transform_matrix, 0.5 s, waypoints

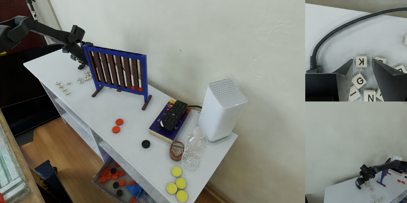R 553 272 28, 49 10 -87, 21 -98 1, 29. Camera 192 -578 567, 50 51 -70, 70 -71 -1
matrix: 0.847 0.211 0.488 0.553 0.186 -0.977 0.100 0.272 0.498 0.006 -0.867 0.028; gripper: 0.029

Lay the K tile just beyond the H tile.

matrix: 0.847 0.216 0.486 0.557 0.192 -0.976 0.099 0.271 0.496 0.010 -0.868 0.012; gripper: 0.028
